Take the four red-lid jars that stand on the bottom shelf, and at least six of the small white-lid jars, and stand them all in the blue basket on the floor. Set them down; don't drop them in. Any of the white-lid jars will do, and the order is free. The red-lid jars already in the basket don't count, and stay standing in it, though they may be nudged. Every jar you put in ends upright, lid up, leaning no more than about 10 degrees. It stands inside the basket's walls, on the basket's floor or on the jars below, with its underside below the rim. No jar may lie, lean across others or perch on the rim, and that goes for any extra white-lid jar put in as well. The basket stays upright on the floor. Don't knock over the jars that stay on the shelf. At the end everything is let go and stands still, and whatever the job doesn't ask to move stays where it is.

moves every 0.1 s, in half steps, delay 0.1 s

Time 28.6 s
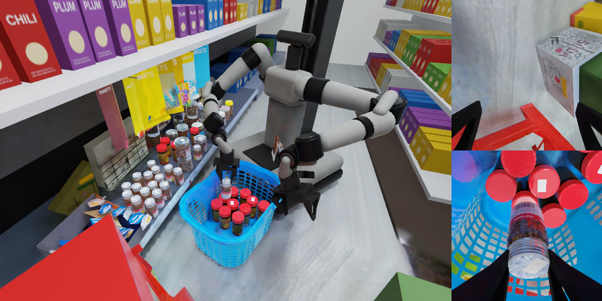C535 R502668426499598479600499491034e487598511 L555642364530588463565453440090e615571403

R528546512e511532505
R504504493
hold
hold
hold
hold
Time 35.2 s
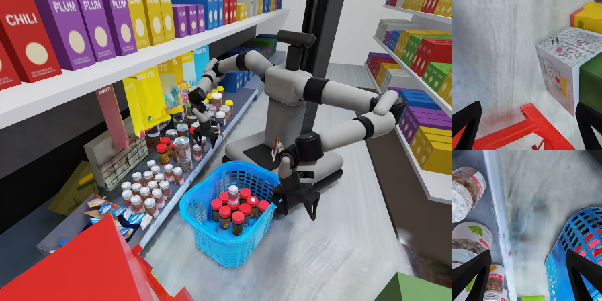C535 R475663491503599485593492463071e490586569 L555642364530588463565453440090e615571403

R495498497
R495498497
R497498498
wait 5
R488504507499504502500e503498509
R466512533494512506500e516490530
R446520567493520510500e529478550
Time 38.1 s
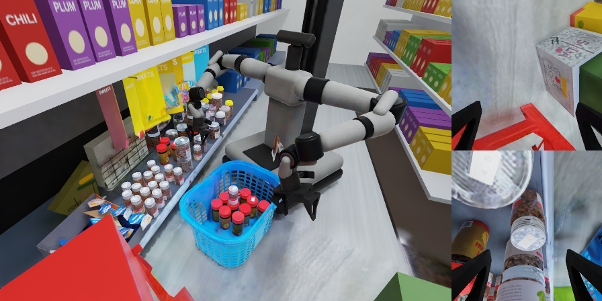C535 R461667507490597480587499451071e496579580 L555642364530588463565453440090e615571403

R502564504498512503500e501534503
R504544508500508500500e502524501
R498512503
R496502502
R494500501
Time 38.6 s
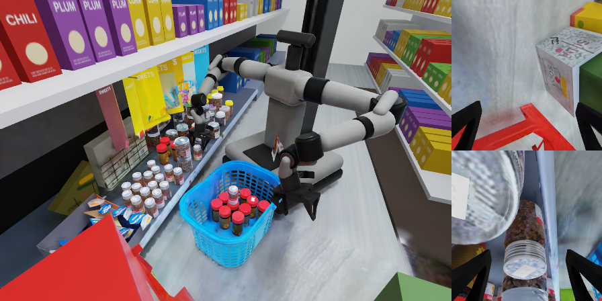C535 R462675507487597479585499447071e496583580 L555642364530588463565453440090e615571403

R495502504
R495500504
R496500502
R496502502
R496502502
R496502502
R495502504
R495500504
R496500502
R496500502
R498502503502500501460
R496500502500500500460
R496500502500500500460
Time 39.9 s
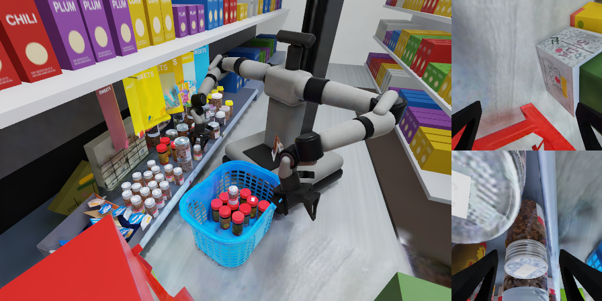C535 R462675507487597479585500447048e496583580 L555642364530588463565453440090e615571403

R498500503502500501462
R496500502502500501466
R496500502502500501466
R498502503500500500466
hold
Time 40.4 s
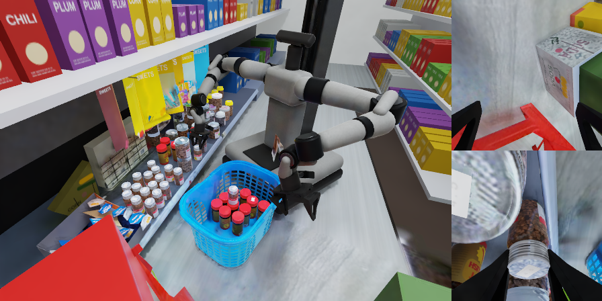C535 R461675507487597479585500447034e496583580 L555642364530588463565453440090e615571403

hold
R499492494
R499484487
R502464472502500501490
R503450459502500504490
R514428442504494508490
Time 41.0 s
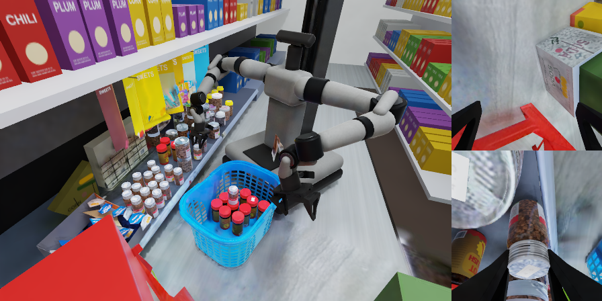C535 R462671504486597480585501447034e496583579 L555642364530588463565453440090e615571403

R525416437507488507490
R538408439513482509490
R546410449517478511490
R529442467509484508490e486470471
R506472484501492506490e496480488
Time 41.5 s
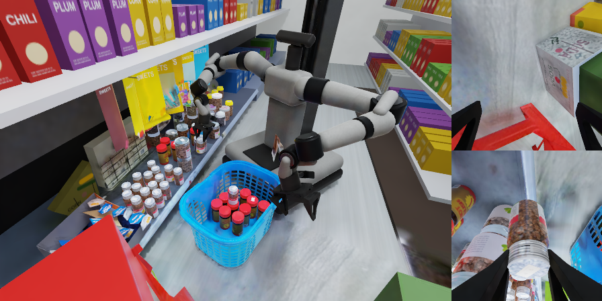C535 R469653492481597487589512457034e491580573 L555642364530588463565453440090e615571403

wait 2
R501502503
R499502504
hold
R501500496500502500490e498500496
R501498474494506498490e495504489
R498492441485512497490e488510478
R502484407476518496490e482514466
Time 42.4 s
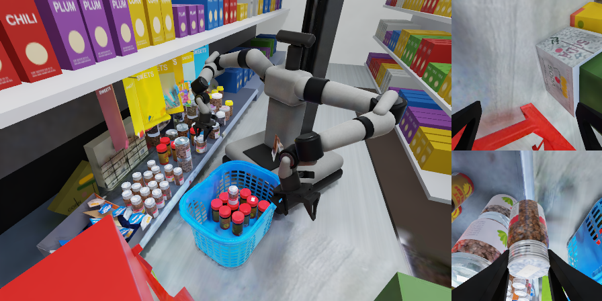C535 R469650488480597485589512456034e490579570 L555642364530588463565453440090e615571403

R502476389474524495490e478516454
R503472377476528493490e476514443
R507468367477532492490e474512430
R517466367481534489490e476506421
R524468374488536489490e478500413
